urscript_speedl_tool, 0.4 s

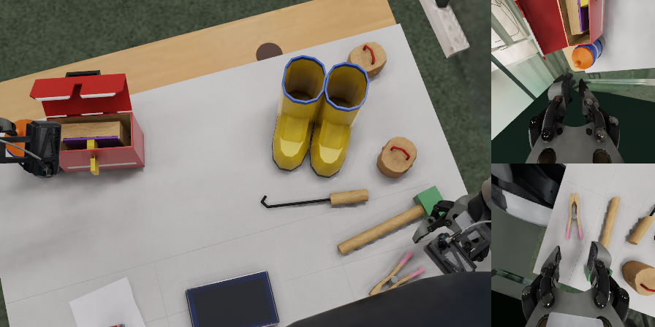R 296 992 132, -45 82 -35, -61 0 79, 52. L -355 843 273, 2 88 48, -12 47 -87, 10. Camera 1048, 0 96 27, 100 0 0

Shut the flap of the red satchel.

speedl(in_tool([0.000, 0.000, 0.000, 0.00, 0.00, 0.00]), a=5) # right
rq_move(145) # right
speedl(in_tool([0.004, -0.077, -0.004, -0.10, 0.16, -1.37]), a=5) # left
rq_move(242) # left
